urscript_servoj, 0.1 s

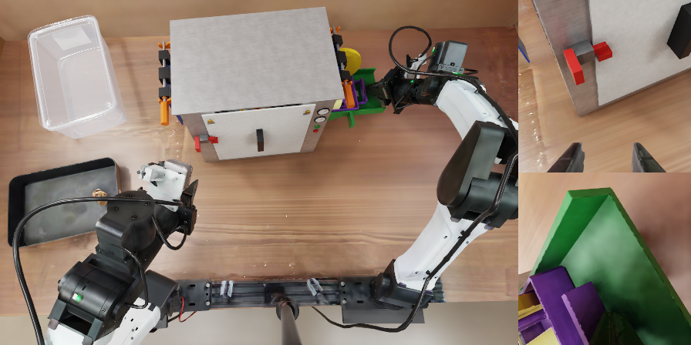R joints -14 123 89 -28 -42 38, 505 -264 91, 50 55 -67, -44 -50 -74, 0. L joints -25 33 40 -43 -3 -1, 216 169 231, 76 -28 -58, -35 -94 -1, 26. Camera 64 30 783, 30 0 -96, -2 -100 -1
servoj([-0.2412, 2.1447, 1.5488, -0.4892, -0.7277, 0.6548]) # right
rq_move(255) # right
servoj([-0.4445, 0.5774, 0.6970, -0.7479, -0.0586, -0.0148]) # left
rq_move(185) # left

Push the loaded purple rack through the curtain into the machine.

servoj([-0.2074, 2.1111, 1.5037, -0.4824, -0.7221, 0.6687]) # right
rq_move(186) # left
